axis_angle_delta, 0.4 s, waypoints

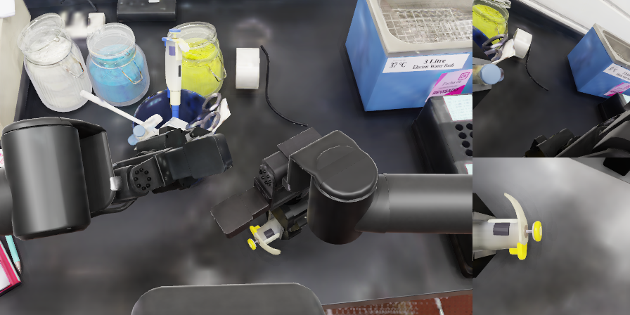R 362 -97 50, -1 -1 -100, 85 53 -1, 28. L 433 33 191, 65 -48 -58, -75 -31 -58, 18. Camera 6 -1 864, 52 -2 -86, -1 -100 2

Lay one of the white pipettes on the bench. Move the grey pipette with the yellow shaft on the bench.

right position: 0.1 -1.8 0.4; rotation: 0.01 0.00 1.00 11.6; gripper: 0.0
left position: -1.7 -2.2 5.7; rotation: -1.00 0.07 -0.04 1.8; gripper: 0.0
